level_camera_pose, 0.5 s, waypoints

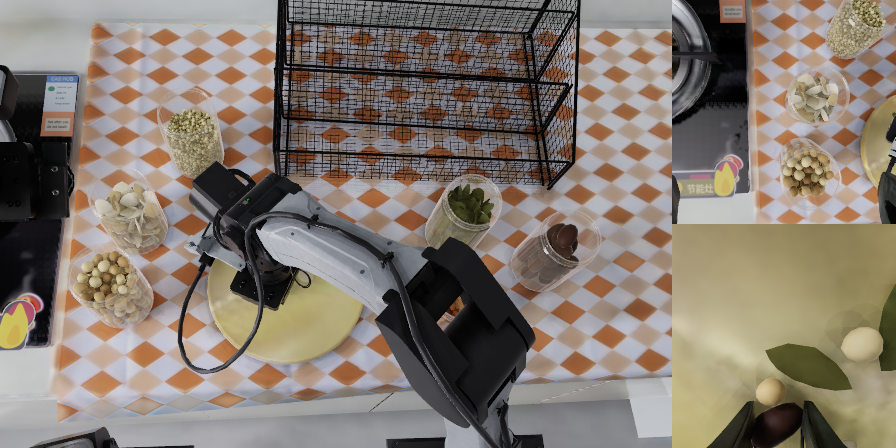R -26 842 246, 1 100 -1, 39 1 92, 24. L -273 579 268, 0 90 44, 100 -2 3, 98. Camera 878, 7 93 37, 100 -7 0
R493711312501600499539501592024 L432645317500590544600498503098

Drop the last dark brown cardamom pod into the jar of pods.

R503691312502600499539501592019
